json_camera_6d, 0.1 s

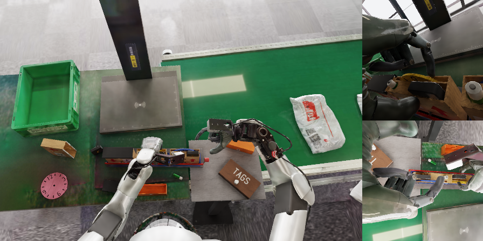R 102 98 1030, -56 83 8, -66 -50 56, 72, tips 23 101 125, 22 184 122, 2 108 56, -15 114 66, -36 110 60. L -101 152 1214, 0 45 89, -19 88 -44, 31, tips 21 -113 123, 23 -153 126, 2 -109 60, -15 -115 69, -37 -114 64. Camera 1300, -1 -43 -90
{"right": {"position": [0.102, 0.098, 1.030], "rotation": [-0.503, -0.259, -0.825, -0.661, -0.499, 0.560], "gripper": 0.072, "thumb": [0.023, 0.101, 0.125], "index": [0.022, 0.184, 0.122], "middle": [0.002, 0.108, 0.056], "ring": [-0.015, 0.114, 0.066], "little": [-0.036, 0.110, 0.060]}, "left": {"position": [-0.101, 0.152, 1.214], "rotation": [0.982, 0.168, -0.086, -0.189, 0.878, -0.440], "gripper": 0.031, "thumb": [0.021, -0.113, 0.123], "index": [0.023, -0.153, 0.126], "middle": [0.002, -0.109, 0.060], "ring": [-0.015, -0.115, 0.069], "little": [-0.037, -0.114, 0.064]}}

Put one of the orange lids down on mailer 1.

{"right": {"position": [0.102, 0.098, 1.029], "rotation": [-0.504, -0.258, -0.825, -0.661, -0.500, 0.560], "gripper": 0.076, "thumb": [0.023, 0.101, 0.125], "index": [0.022, 0.183, 0.122], "middle": [0.002, 0.108, 0.056], "ring": [-0.015, 0.114, 0.066], "little": [-0.036, 0.110, 0.060]}, "left": {"position": [-0.101, 0.152, 1.214], "rotation": [0.982, 0.168, -0.086, -0.189, 0.878, -0.440], "gripper": 0.037, "thumb": [0.021, -0.113, 0.123], "index": [0.023, -0.155, 0.127], "middle": [0.002, -0.109, 0.060], "ring": [-0.015, -0.115, 0.069], "little": [-0.037, -0.114, 0.064]}}
